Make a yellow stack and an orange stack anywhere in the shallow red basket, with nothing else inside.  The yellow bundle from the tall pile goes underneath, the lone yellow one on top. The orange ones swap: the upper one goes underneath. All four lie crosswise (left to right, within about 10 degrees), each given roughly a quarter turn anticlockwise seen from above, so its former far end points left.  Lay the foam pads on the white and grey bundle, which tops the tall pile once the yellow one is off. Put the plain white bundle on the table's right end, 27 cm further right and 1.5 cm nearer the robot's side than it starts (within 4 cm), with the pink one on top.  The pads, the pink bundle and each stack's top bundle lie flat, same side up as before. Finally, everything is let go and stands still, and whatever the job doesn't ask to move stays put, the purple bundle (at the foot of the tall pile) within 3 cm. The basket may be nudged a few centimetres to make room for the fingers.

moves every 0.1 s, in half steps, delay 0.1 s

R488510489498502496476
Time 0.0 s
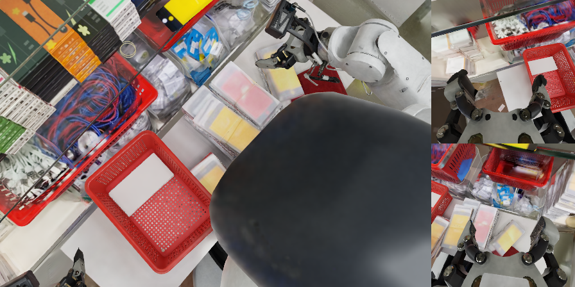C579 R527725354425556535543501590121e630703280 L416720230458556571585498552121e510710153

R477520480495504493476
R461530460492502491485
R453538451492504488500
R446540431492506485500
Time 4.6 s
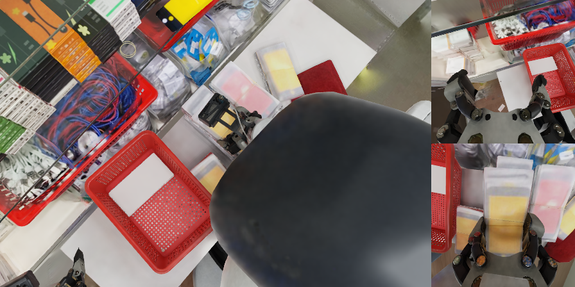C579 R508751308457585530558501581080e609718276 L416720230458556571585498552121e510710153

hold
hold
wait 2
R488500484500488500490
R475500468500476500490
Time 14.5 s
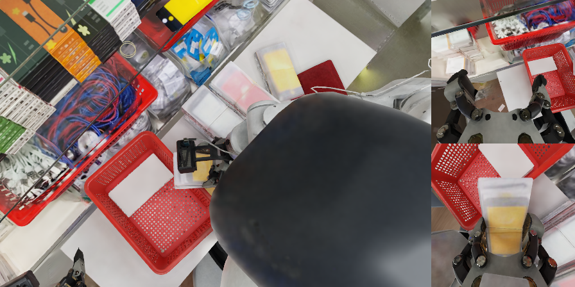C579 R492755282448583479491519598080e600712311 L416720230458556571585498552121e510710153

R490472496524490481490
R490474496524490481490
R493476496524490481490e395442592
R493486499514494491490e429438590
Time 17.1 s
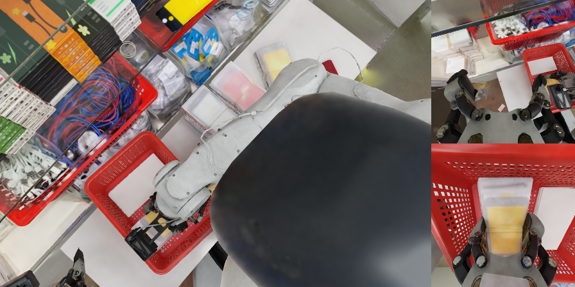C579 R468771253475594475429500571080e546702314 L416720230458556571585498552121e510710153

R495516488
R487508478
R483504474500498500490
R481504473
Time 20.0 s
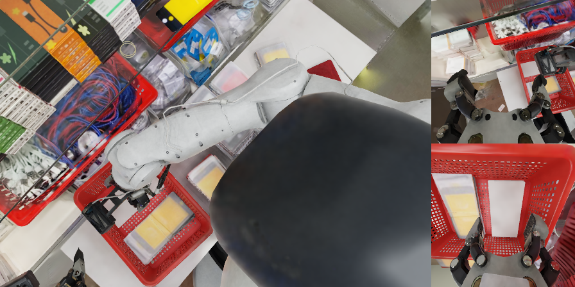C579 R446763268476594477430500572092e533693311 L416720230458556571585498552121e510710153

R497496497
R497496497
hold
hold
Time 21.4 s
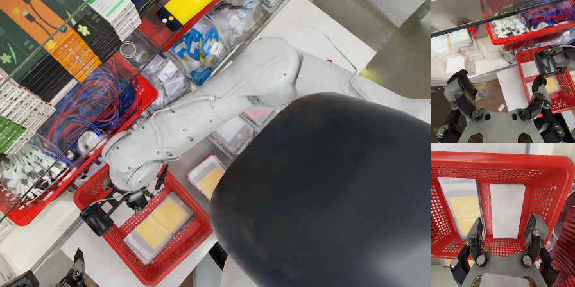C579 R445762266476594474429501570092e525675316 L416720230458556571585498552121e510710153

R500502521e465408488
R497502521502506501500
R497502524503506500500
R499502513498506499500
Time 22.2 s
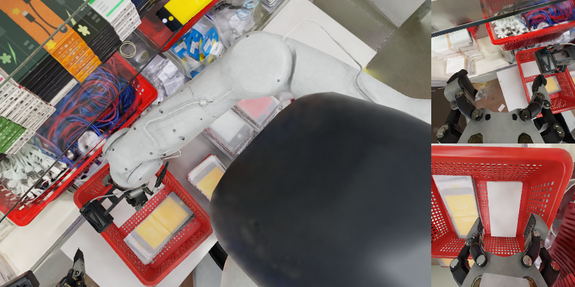C579 R445762268476594476430501572092e521664315 L416720230458556571585498552121e510710153

hold
hold
hold
hold
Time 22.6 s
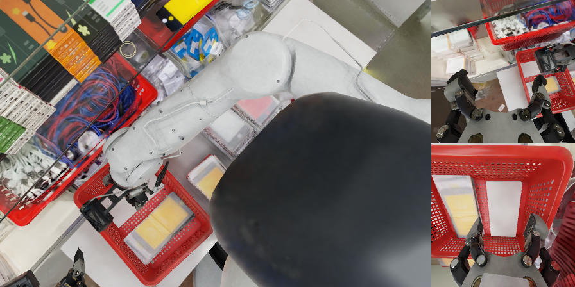C579 R445762268476594476430501572092e520663315 L416720230458556571585498552121e510710153

R503518497
R507536492
R509552492500502500500
R505554497
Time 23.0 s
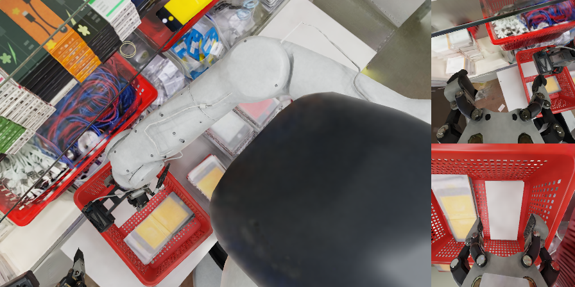C579 R445768267475594476431500572092e520666313 L416720230458556571585498552121e510710153

R504544498
R504532498
R503516497500498500460
R503506497500500500460
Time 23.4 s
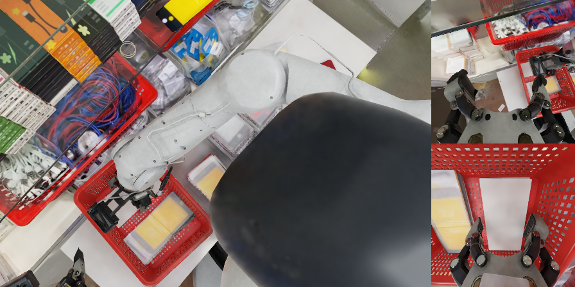C579 R446774268475594476431500573086e520670311 L416720230458556571585498552121e510710153

R501502498500500500460
R503502497498500499460
R503502497498498499460
R503502497500498500460
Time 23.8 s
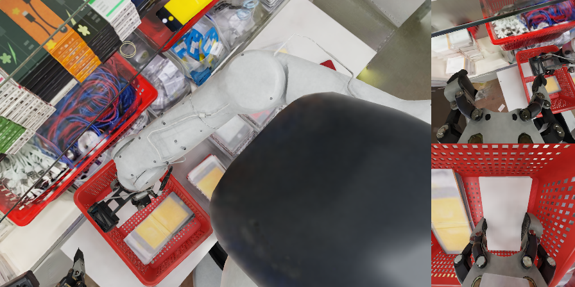C579 R446775268475594476431500573075e520670311 L416720230458556571585498552121e510710153

R503488497
R503474497
R502450501
R503434500
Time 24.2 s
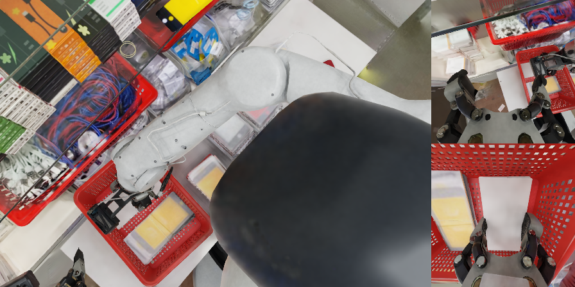C579 R446770267475594476431500572075e520667313 L416720230458556571585498552121e510710153

R503424497
R505422494e512460529
R505432497e511466523
R504442495
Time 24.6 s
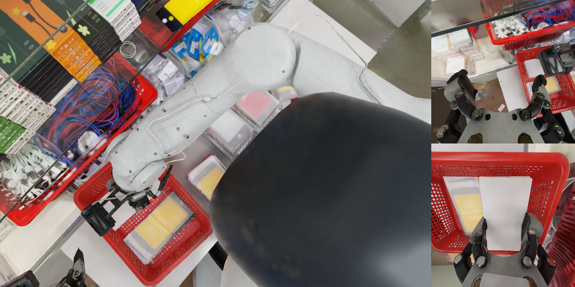C579 R447757266475594476431500572075e522660317 L416720230458556571585498552121e510710153

R504468498
R500488500
hold
hold
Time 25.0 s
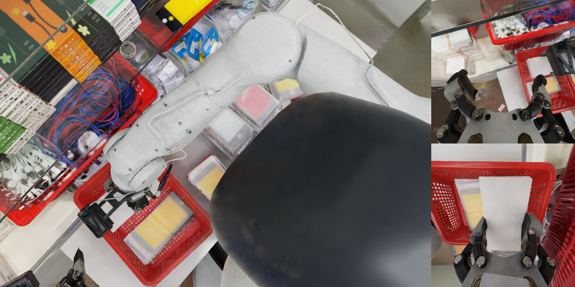C579 R448751265475594476431500572075e524657320 L416720230458556571585498552121e510710153

hold
R517500517498514499490
R530498532500526500490
R544498541500532500490
R549498541498536499490
R552498543498538499490
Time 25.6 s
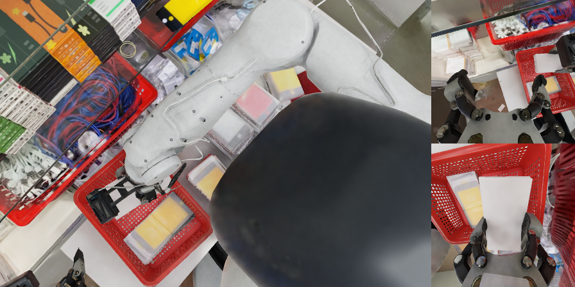C579 R455751274470594483451500587075e530656327 L416720230458556571585498552121e510710153

R552498543500536500490
R552498543499536502490
R551498542497536500490
R552500543498538499490
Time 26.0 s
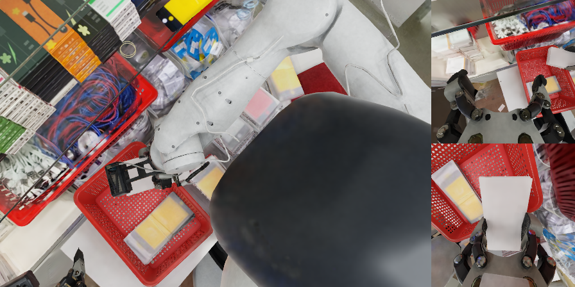C579 R464751283467594491474500596075e538656335 L416720230458556571585498552121e510710153

R551500542498538499490
R552500541497536500490
R551498542499538502490
R551500542498538499490
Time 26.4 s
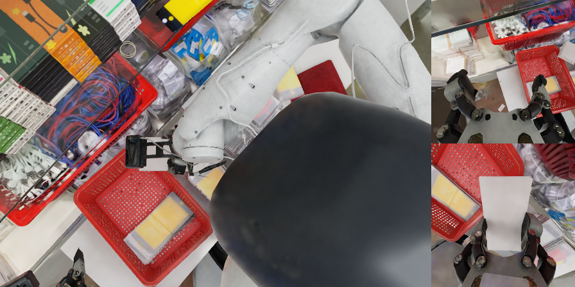C579 R475751293465594501502500600075e549659341 L416720230458556571585498552121e510710153

R552500541498536499490
R551500542499538502490
R552500541497538500490
R552502541497538500490e498412506
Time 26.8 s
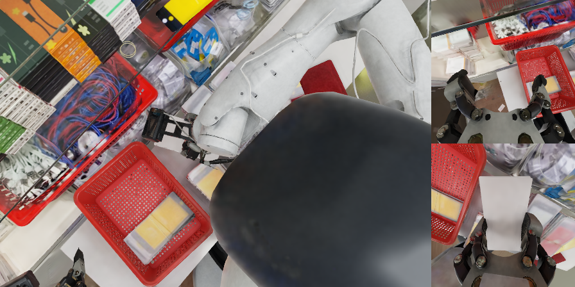C579 R485751302467594509531501595075e559660345 L416720230458556571585498552121e510710153

R549496559506540500490e499414504
R554504563506540500490e513448503
R552512556503538500490
R539526537500526500490
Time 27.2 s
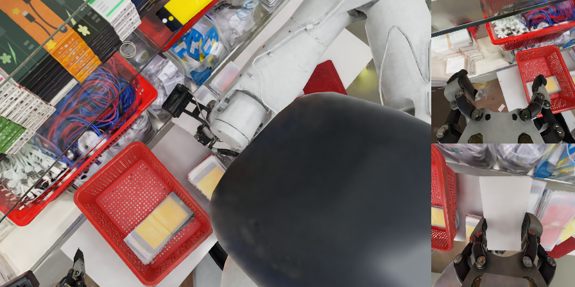C579 R496752313472594520560501580075e560649346 L416720230458556571585498552121e510710153

R530540524500514500490e502504501
R518540510498508499490e480492496
R505528510
R498512506503500500514
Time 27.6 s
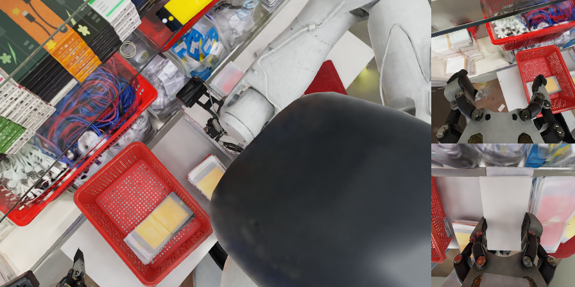C579 R500759316473594521565501576075e561650346 L416720230458556571585498552121e510710153

R502506501501500498514
R500502500500500500512
hold
hold
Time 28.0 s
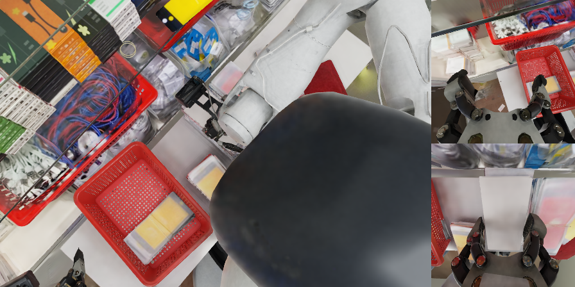C579 R500759316474594522565501576087e561650346 L416720230458556571585498552121e510710153

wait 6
R500482500498500499506
R501462498498502499506
R501456466498502499500
R499462432497502497500e459476486
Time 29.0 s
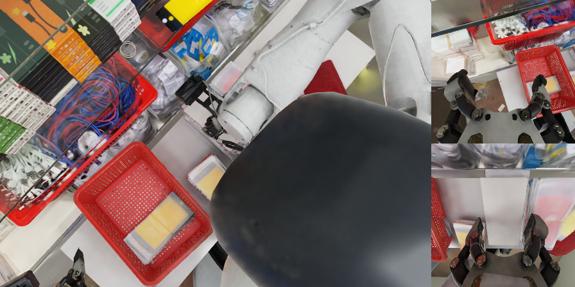C579 R501755316475594522566500575092e560648346 L416720230458556571585498552121e510710153

R501480402494502495500e433488476
R499488398498502496500
R504498389495502496500
R507500386491500495500e410496450
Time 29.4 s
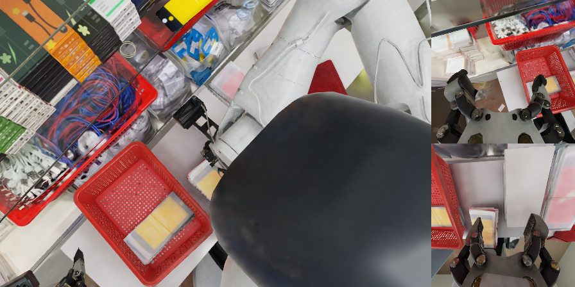C579 R501751298479595521570500572092e549648341 L416720230458556571585498552121e510710153

R505500400493500496500e408472441
R499496425500498497500
R501498445
R499498456498500499500e455474455
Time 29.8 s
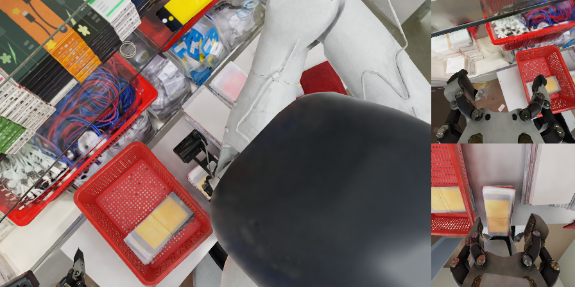C579 R502751280482597517571501571092e535647332 L416720230458556571585498552121e510710153

R500500476e470472468
R496496499
hold
hold
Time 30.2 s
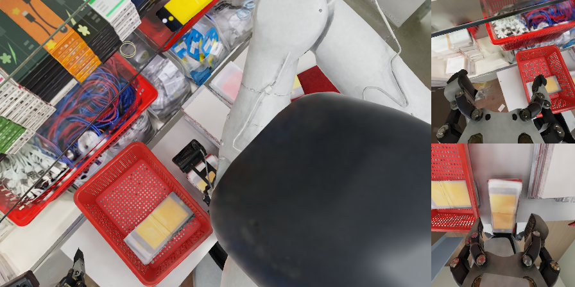C579 R502751275482597516571501571092e530645327 L416720230458556571585498552121e510710153

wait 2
R500518497
R498536493
R501556493e473522473
R503566497e471524469
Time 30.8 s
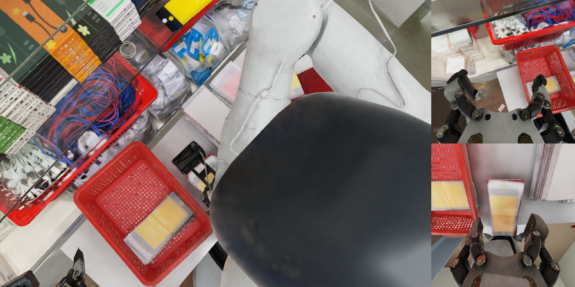C579 R501758274482597516571502570092e528648325 L416720230458556571585498552121e510710153

R503560503
R504552501
R503538497
R501528498
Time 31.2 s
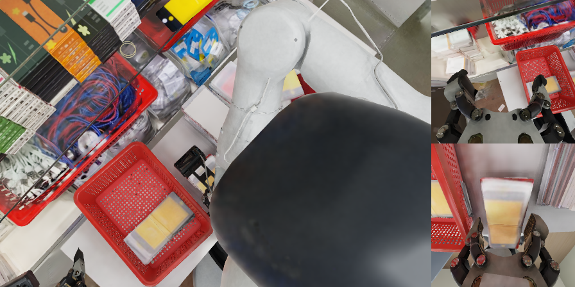C579 R501768275482597517571501571092e524653322 L416720230458556571585498552121e510710153

R501514498500500500460
R501506498500500500460
R500502497500500500460
R501502498500500500460
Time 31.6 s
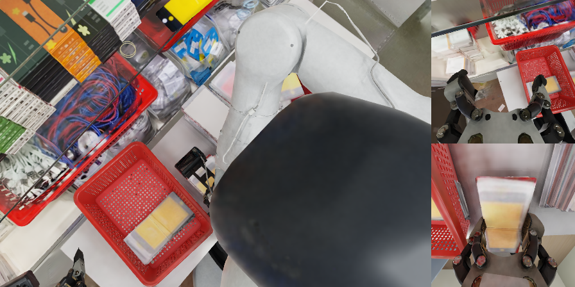C579 R501770275483597517571500571080e524654321 L416720230458556571585498552121e510710153

R501500498500500500460
R501500498500500500460
R501484498
R501466498
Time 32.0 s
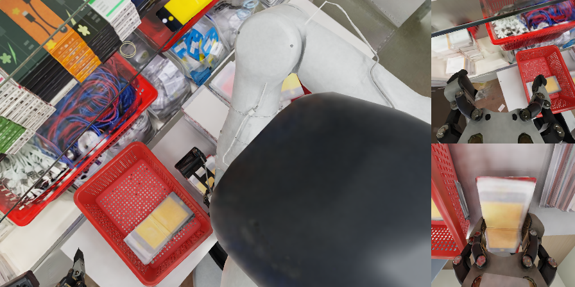C579 R502769275483597517571500571080e524653321 L416720230458556571585498552121e510710153

R492438503e503440503
R485422508e507420501
R482424508
R485434508
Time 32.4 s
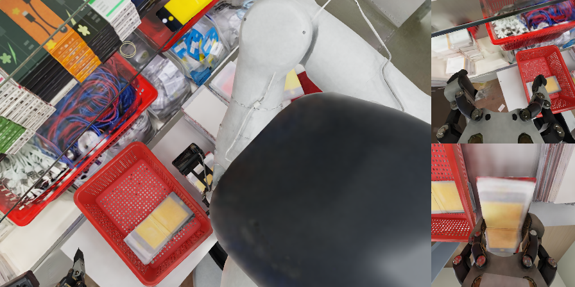C579 R501758275483597517571500570080e525644322 L416720230458556571585498552121e510710153

R490462505
R493486502e501480496
Re498490493
hold
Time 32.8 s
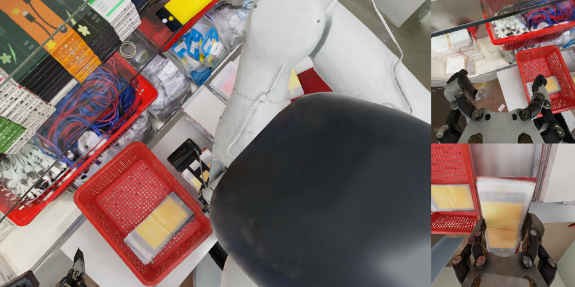C579 R499751276483597517571501571080e527637322 L416720230458556571585498552121e510710153

hold
hold
R484498497500486500490
R466498494500472500490
R451498495502466501490
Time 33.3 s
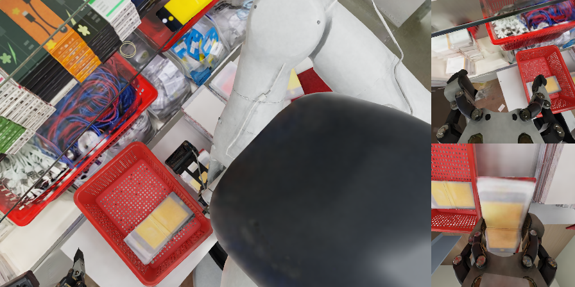C579 R498751275482597515565500576080e526636321 L416720230458556571585498552121e510710153

R449498495502464501490e482462460
R447498493500466500490e480450450
R445494502503464503490
R446496501503464503490
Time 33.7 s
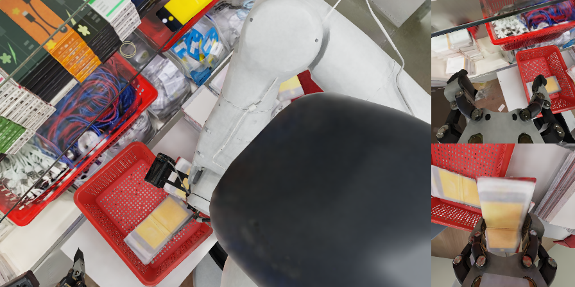C579 R487751273478597508539501592080e523631314 L416720230458556571585498552121e510710153

R449498498502464501490
R446496498502466501490
R448496499502466501490
R446496498502464501490
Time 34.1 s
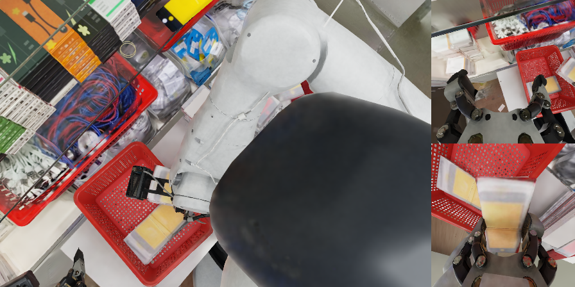C579 R478751271477597503516501599080e521628309 L416720230458556571585498552121e510710153

R448498499503464503490
R446498501503466503490e494514498
R449498498502466501490e495522506
R448498492497466500490
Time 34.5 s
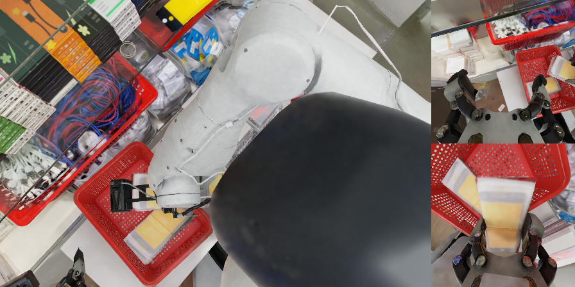C579 R468751270477597497489500599080e519628305 L416720230458556571585498552121e510710153

R448498492499464502490
R447498496502466501490
R450500496502466501490e492534503
R447502496502464501490e492544512
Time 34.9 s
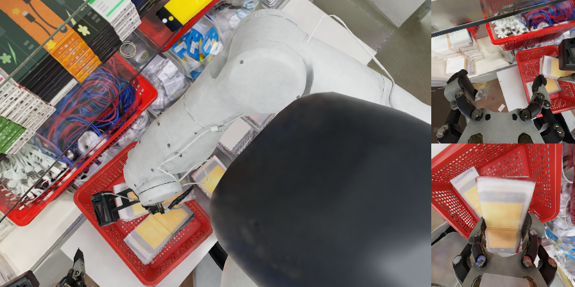C579 R457750268479597490458500591080e517632302 L416720230458556571585498552121e510710153

R450504490497466500490
R450506490499466502490
R451512495502466501490
R459534498502472501490e489570498
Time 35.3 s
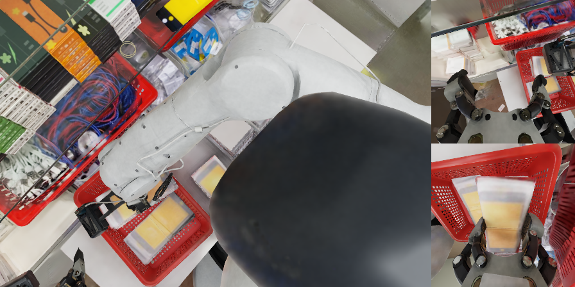C579 R449751266482597484438501579080e515639302 L416720230458556571585498552121e510710153

R467554498502480501490e492586501
R487572491496492499490
R495576493
R501570498
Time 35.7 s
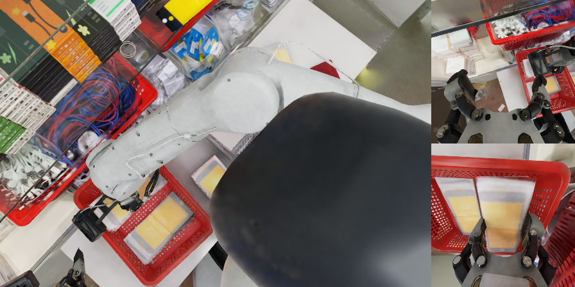C579 R444764266484597482429501570080e513655300 L416720230458556571585498552121e510710153

R501558498e507564501
R500540500e510554506
R500528497
R498514499499502502514
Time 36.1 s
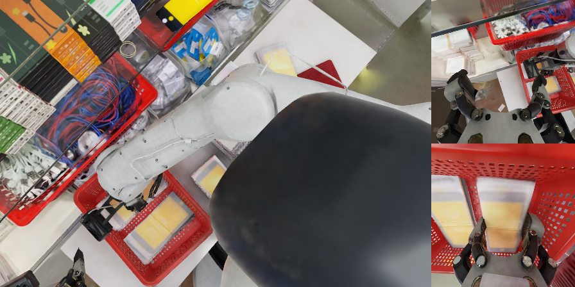C579 R444773266484597483429501570080e513664299 L416720230458556571585498552121e510710153

R498504499500500500514
R500502500500500500512
hold
hold
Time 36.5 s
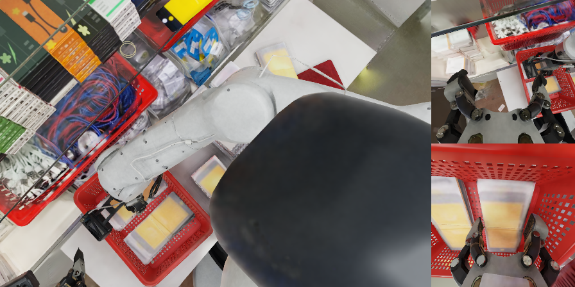C579 R444774266484597482429501570092e514665299 L416720230458556571585498552121e510710153

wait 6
R500480500
R500458500
R496428502
R496410502e509448538
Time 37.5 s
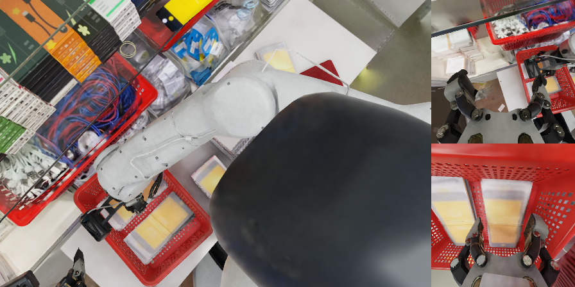C579 R445767266484597482429501570092e514660303 L416720230458556571585498552121e510710153

R510412504502508501500e517450550
R524422500499518502500
R540450500498526499500
R544470504500532500500
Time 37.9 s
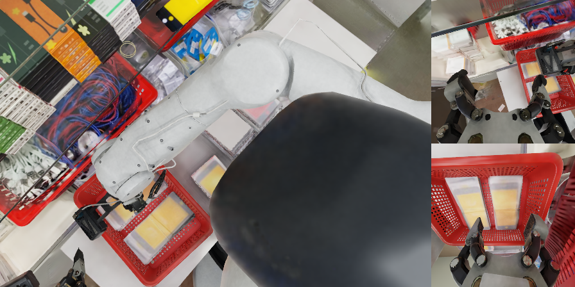C579 R448752267481597485439500579092e518651311 L416720230458556571585498552121e510710153

R551486505498534499500
R551490502497534500500
R551496502500536500500
R552498501498534499500
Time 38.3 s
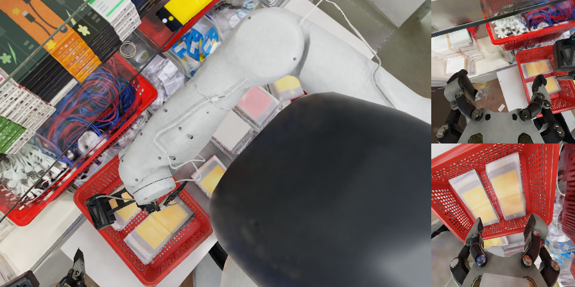C579 R459751269478597492463500593092e522648319 L416720230458556571585498552121e510710153

R551498500497534500500
R551500502498536499500
R554500499498534499500
R551500500497534500500
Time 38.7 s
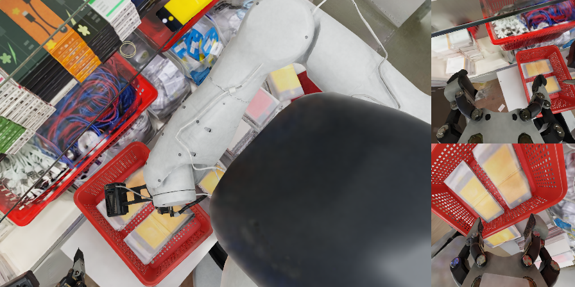C579 R469751270476597498490499599092e527650324 L416720230458556571585498552121e510710153

R552500498497536500500
R554500499498536499500
R554502497497534497500
R550500504500534500500
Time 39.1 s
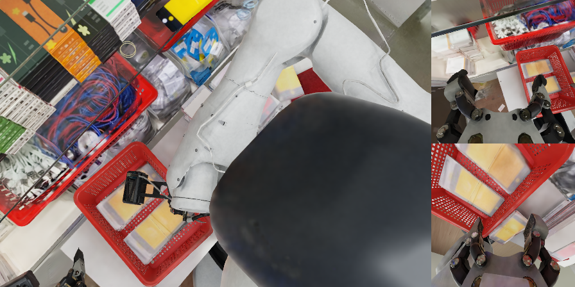C579 R480751270477597502517502598092e530652328 L416720230458556571585498552121e510710153

R548498513504536501500
R553498512503536500500e495470493
R550500510501534498500
R550500507500534500500
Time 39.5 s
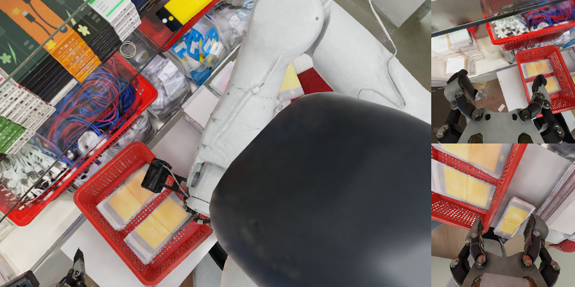C579 R489751272478597510541500591092e529646326 L416720230458556571585498552121e510710153

R551502502497536500500e502494501
R554502499498536499500e489468485
R542498510503530500500
R537498506502526501500
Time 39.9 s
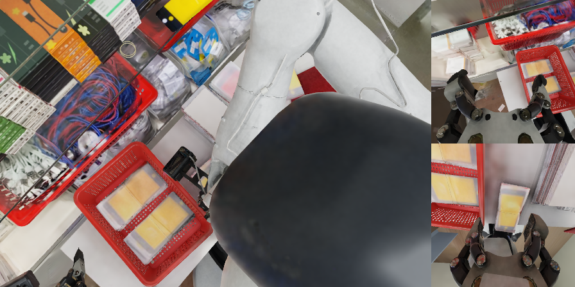C579 R499751273481597515564501577092e529645327 L416720230458556571585498552121e510710153

R521498503500516500500e492478488
R507500501e491478486
R497498503
hold
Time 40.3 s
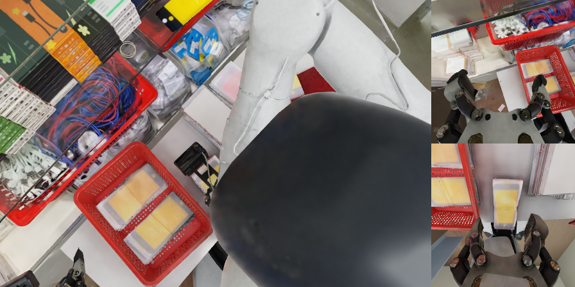C579 R503751274483597517571500571092e528642325 L416720230458556571585498552121e510710153

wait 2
R503516500
R506532502
R507552501
R503564500e477534477
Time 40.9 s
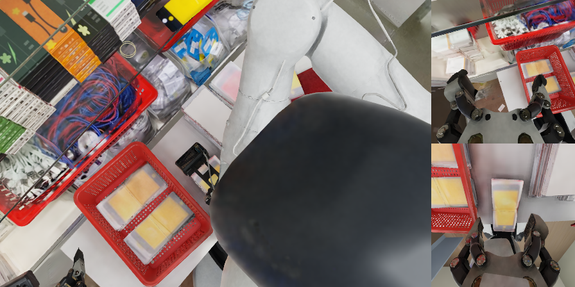C579 R503757274482597517571501571092e527646324 L416720230458556571585498552121e510710153

R504570498e477536475
R502566504
R503558500
R503548500
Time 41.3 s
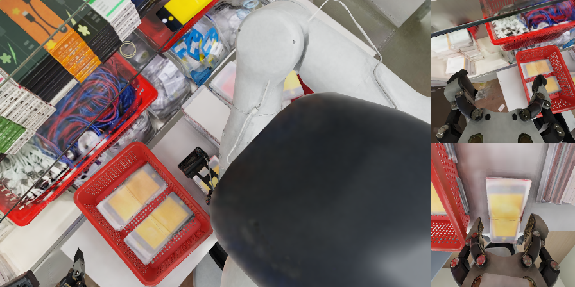C579 R503770274482597517571501571092e524653321 L416720230458556571585498552121e510710153

R501534498
R500526500
R500514500500502500460
R500504500500502500460
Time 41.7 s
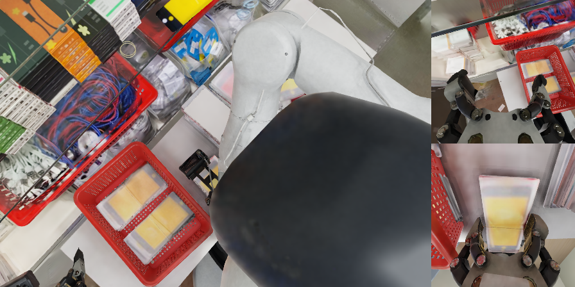C579 R504775274483597517571500571082e523657320 L416720230458556571585498552121e510710153

R498500499500500500460
R500500500500500500460
R500500500500500500460
R500500500500500500460
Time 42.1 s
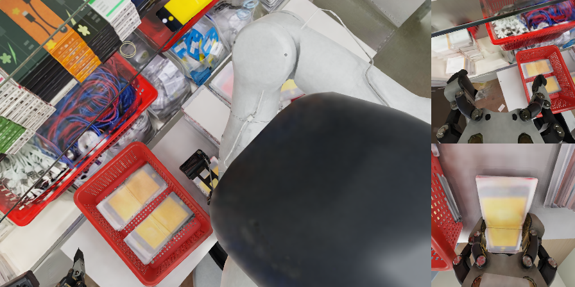C579 R504775274483597517571500570080e523658320 L416720230458556571585498552121e510710153

R498486499
R498472499
R496450502
R493434505
